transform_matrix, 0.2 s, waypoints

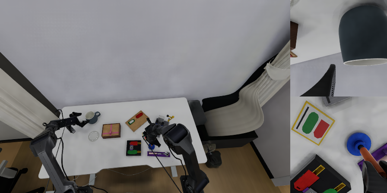R 282 -121 95, -1 -1 -100, -73 -68 2, 12. L 527 400 111, 56 -53 -64, 69 72 0, 99. Camera -44 -66 1058, 61 -4 -79, -9 -100 -2
right matrix: 0.683 -0.731 -0.014 0.282 -0.731 -0.683 -0.008 -0.121 -0.003 0.016 -1.000 0.095; gripper: 0.012
left matrix: -0.462 0.689 0.558 0.527 0.445 0.725 -0.526 0.400 -0.767 0.005 -0.641 0.111; gripper: 0.099

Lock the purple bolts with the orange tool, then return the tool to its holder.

right matrix: 0.684 -0.729 -0.009 0.283 -0.729 -0.684 -0.009 -0.119 0.000 0.012 -1.000 0.094; gripper: 0.000
left matrix: -0.462 0.690 0.558 0.527 0.446 0.724 -0.526 0.400 -0.767 0.006 -0.642 0.111
